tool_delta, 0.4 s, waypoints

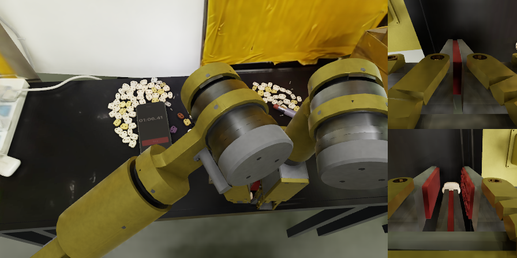R 146 541 164, -2 100 0, -2 0 -100, 22. L 119 542 164, 28 96 -1, 6 0 100, 0. Camera 559, 2 86 51, 100 -2 0

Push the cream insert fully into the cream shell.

R506499499500500500498 L500500500500500500500
